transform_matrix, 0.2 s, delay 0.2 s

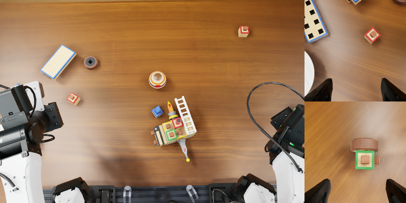R 222 -434 87, 43 -59 -68, -82 -57 -2, 62. L 231 328 193, 47 14 -87, 28 -96 0, 53. Camera 33 30 903, 31 0 -95, -2 -100 0
right matrix: 0.378 -0.818 0.433 0.222 -0.563 -0.575 -0.594 -0.434 0.735 -0.019 -0.678 0.087; gripper: 0.062
left matrix: 0.836 0.276 0.475 0.231 0.238 -0.961 0.139 0.328 0.495 -0.003 -0.869 0.193; gripper: 0.053

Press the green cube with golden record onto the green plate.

right matrix: 0.376 -0.833 0.406 0.215 -0.573 -0.553 -0.604 -0.447 0.728 -0.005 -0.686 0.067
left matrix: 0.836 0.276 0.474 0.231 0.238 -0.961 0.139 0.328 0.494 -0.003 -0.870 0.193
